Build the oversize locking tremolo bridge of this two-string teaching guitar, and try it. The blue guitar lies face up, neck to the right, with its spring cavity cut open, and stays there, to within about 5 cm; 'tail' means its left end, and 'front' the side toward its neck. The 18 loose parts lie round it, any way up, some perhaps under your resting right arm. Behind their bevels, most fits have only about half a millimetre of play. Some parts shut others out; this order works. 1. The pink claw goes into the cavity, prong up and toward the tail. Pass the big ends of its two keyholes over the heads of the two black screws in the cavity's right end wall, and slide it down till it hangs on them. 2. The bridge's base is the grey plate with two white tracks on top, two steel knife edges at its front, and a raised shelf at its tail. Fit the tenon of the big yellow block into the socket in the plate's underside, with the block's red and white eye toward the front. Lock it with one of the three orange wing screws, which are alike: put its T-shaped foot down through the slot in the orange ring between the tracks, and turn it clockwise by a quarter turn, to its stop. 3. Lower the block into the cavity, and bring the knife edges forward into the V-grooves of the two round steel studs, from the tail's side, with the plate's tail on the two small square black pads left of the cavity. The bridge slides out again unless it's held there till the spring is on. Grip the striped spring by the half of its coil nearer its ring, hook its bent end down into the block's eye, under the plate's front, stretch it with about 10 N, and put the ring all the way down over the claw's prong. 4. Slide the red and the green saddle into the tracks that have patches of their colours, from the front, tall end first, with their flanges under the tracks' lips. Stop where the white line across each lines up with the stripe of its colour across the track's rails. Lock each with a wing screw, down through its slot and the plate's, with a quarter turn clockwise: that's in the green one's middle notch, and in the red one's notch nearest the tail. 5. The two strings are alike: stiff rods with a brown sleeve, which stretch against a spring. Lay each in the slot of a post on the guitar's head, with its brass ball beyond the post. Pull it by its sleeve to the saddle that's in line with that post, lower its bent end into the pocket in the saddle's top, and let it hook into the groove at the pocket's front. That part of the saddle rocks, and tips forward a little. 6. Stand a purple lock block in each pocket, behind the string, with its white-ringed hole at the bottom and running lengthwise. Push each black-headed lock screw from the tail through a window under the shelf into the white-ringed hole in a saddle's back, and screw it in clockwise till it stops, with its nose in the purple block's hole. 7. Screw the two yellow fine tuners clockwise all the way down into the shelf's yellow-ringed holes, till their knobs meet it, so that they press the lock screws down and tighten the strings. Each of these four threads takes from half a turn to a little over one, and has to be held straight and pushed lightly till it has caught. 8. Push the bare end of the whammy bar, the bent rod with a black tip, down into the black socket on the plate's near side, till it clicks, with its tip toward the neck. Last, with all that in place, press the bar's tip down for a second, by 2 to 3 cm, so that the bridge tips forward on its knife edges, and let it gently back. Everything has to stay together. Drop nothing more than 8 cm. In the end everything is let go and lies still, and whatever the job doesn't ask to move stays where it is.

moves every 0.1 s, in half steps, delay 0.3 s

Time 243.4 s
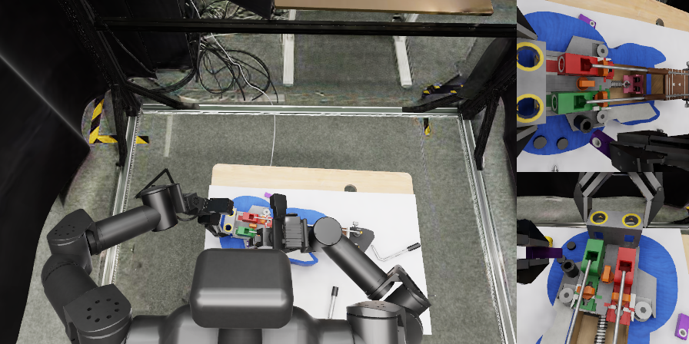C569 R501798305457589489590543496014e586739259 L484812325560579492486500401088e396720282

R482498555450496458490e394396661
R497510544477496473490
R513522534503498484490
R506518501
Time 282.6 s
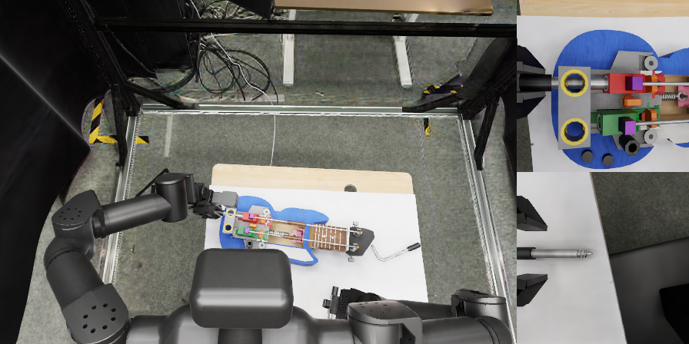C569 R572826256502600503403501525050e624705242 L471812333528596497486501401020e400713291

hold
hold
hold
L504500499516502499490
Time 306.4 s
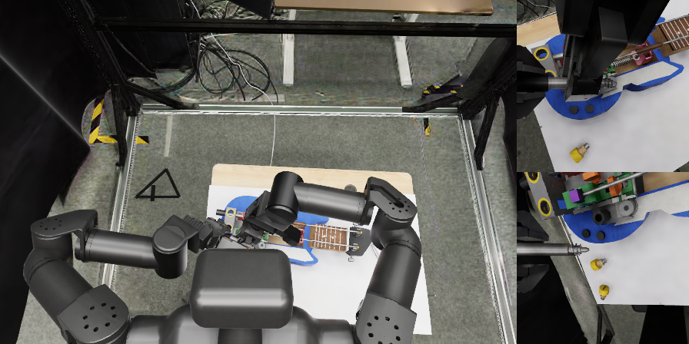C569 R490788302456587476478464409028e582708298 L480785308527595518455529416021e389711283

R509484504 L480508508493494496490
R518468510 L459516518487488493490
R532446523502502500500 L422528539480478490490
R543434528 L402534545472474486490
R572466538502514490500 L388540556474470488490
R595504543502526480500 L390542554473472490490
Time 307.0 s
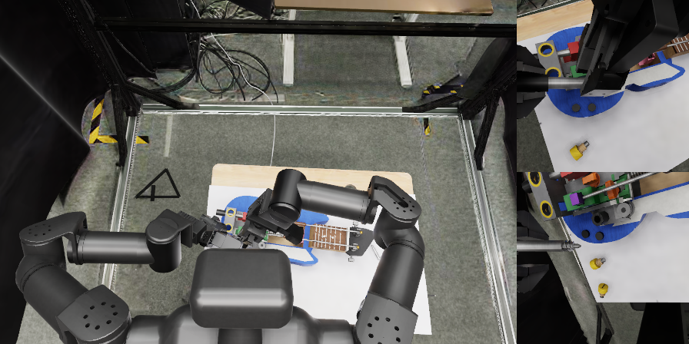C569 R493784303457587475478463410028e584706298 L476787310531594512460524412021e386709279

R608526542501532478500 L409564542475478493490
R608528540501532478500 L427584535481482494490
R611530534499534477500 L458580515486488497490
R612532532500536480500 L476564507492494498490
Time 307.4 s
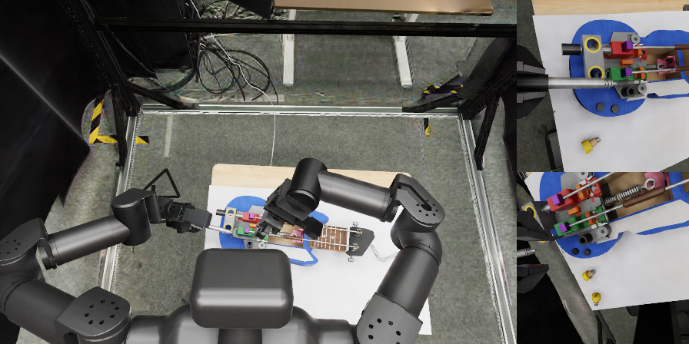C569 R509780310462591481464467413028e593701296 L456796320539592499478508403021e378705271

R614534531500536480500 L503540497
R613534528500538480500 L512526492
R611534526502540482500 L513512495
R614534522501540484500 L505506497
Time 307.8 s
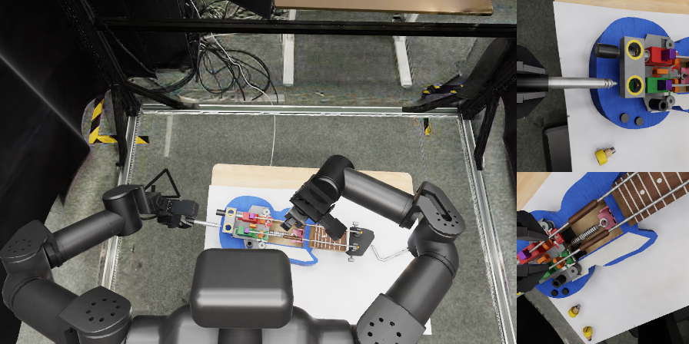C569 R535787318475596491436476427028e602700289 L448810324542591495486501401021e381710272

R615536518501542484500
R613536516503544484500
R614538510503546484500
R617538509503546486500
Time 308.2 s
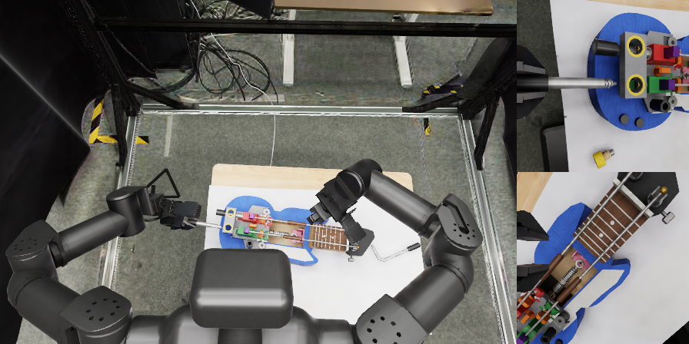C569 R558793324486599499415487448028e610699281 L450812324542591495485501401021e382711273

R616538504503548488526
R616538500504550489526
R615540496504552489517
R617540490504552491505
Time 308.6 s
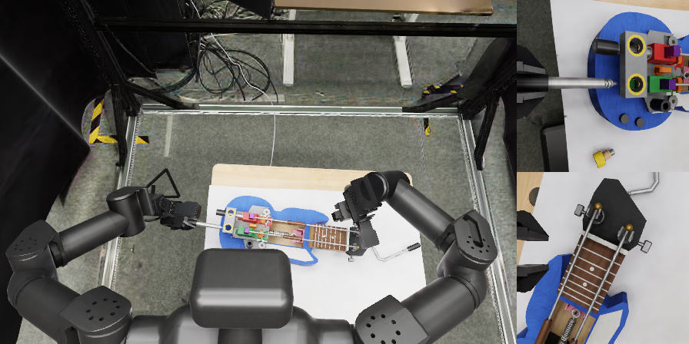C569 R578800326495600504403496475032e615699275 L450812323542591495485501401021e382711273

R616540484506554493500
R617542480506558493500
R615544469503558495500
R610542464505560497500
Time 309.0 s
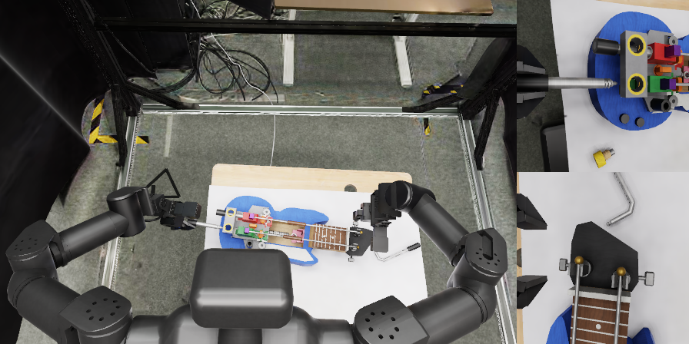C569 R604808326504599509402503518053e619700266 L450812323542591494485501401021e382711273

R608542456504562499500
R607544449504564499500
R603544438502566498500
R599544431500566502500
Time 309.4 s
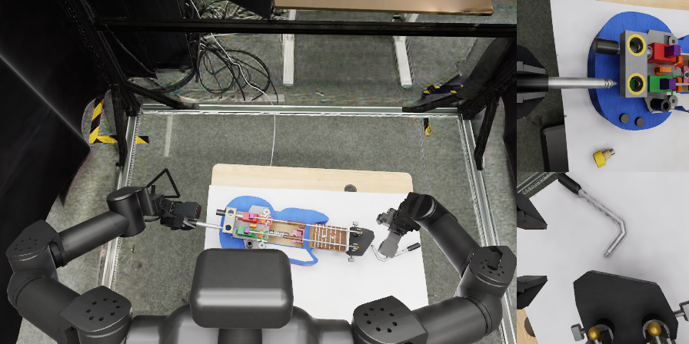C569 R626817321510599510419502559054e621702260 L450812323542591494485501401021e382711273

R577534439500552502500
R555526453500538500500e496522481
R522514476500518500500e497516487
R506508489
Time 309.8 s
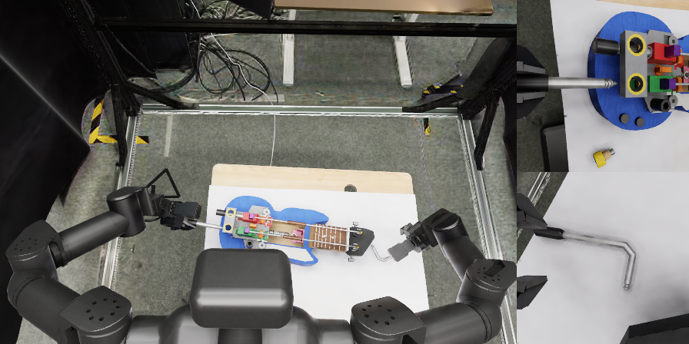C569 R645825309513599506453500588054e621705256 L450812323542591494485501401021e382711273

hold
hold
hold
hold
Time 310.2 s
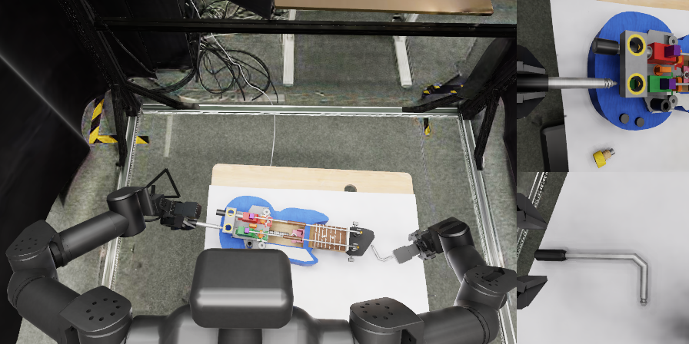C569 R648827306513599505461500592054e621707254 L450812323542591494485501401021e382711273

L507500497500498502490
L515502495
L524502495
L521502496
L519502498
L511500498
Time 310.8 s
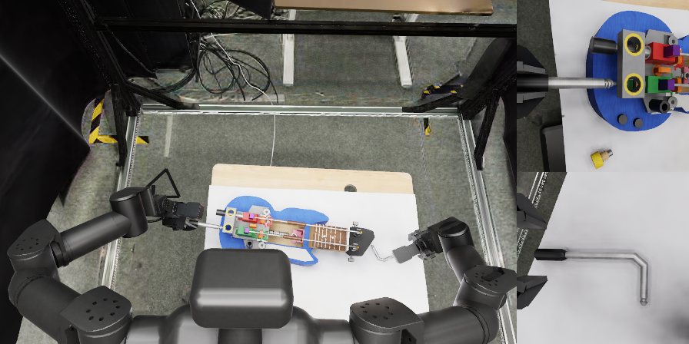C569 R648827306513599505461500592054e621707254 L452812323541591495486500401021e383712273

L511500498
L513502499
L515502497
L513500497
